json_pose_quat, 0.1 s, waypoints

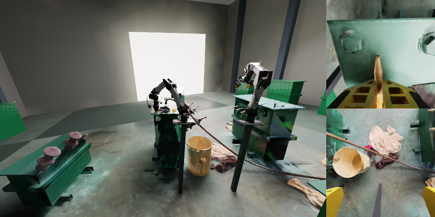R 278 -355 305, 46 1 -89, -1 -100 -2, 94. L 301 592 12, 0 -2 -100, 100 -2 0, 4. Camera -1019 492 457, 96 1 -30, 2 -100 0
{"right": {"position": [0.278, -0.355, 0.305], "rotation": [0.007, -0.971, 0.009, -0.237], "gripper": 0.094}, "left": {"position": [0.301, 0.592, 0.012], "rotation": [0.007, 0.713, 0.701, -0.008], "gripper": 0.004}}

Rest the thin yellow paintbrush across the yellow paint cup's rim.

{"right": {"position": [0.278, -0.355, 0.306], "rotation": [0.007, -0.971, 0.009, -0.238]}, "left": {"position": [0.294, 0.609, 0.019], "rotation": [-0.010, 0.708, 0.706, -0.003], "gripper": 0.000}}
